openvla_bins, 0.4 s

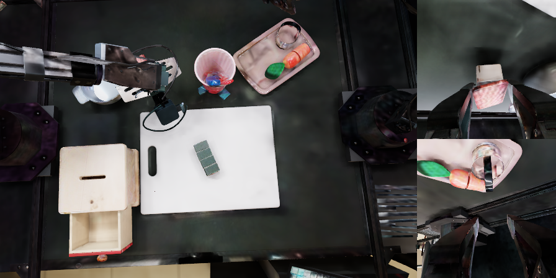R 199 -314 620, 48 36 80, 42 -90 15, 35. L -163 -167 712, -23 -21 95, -87 49 -10, 36. Camera 712, -1 -17 -99

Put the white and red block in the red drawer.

128 128 128 128 128 128 149 136 121 115 128 128 128 124
